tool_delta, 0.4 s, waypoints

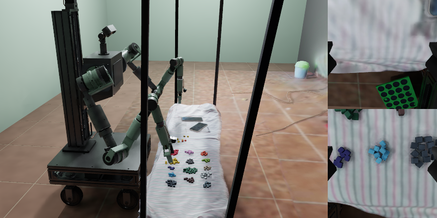R 40 753 1326, 30 95 -2, -10 1 -99, 75. L 128 752 2230, 1 100 1, -9 1 -100, 75. Camera 859, 0 34 94, 100 0 0

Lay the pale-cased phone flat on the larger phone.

L531550497500500490500
